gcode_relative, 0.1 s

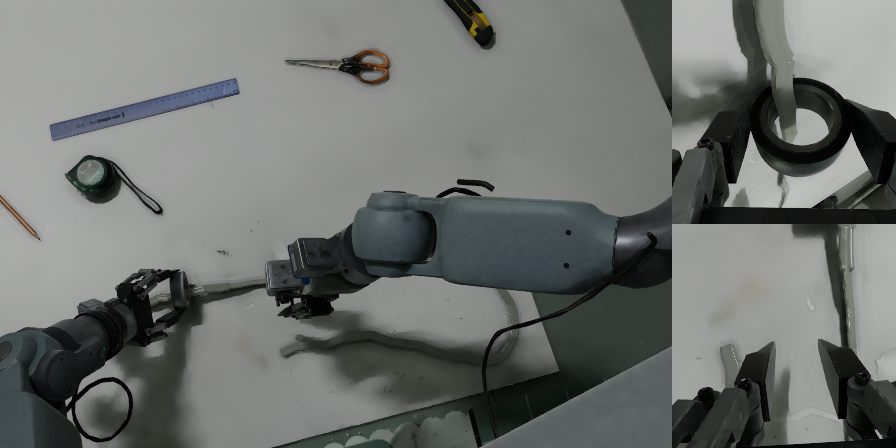R 371 40 60, 13 48 -87, 97 -26 0, 30. L 463 170 29, 27 -60 -75, 83 -26 50, 58. Camera 121 72 1194, 27 -13 -95, -44 -90 0

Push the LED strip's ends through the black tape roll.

T1 G91 G1 X-10.5 Y-11.2 Z-1.3 A0.0 B0.1 C-0.5 S35.6
T2 G91 G1 X0.0 Y0.0 Z0.0 A0.0 B0.0 C0.0 S45.6
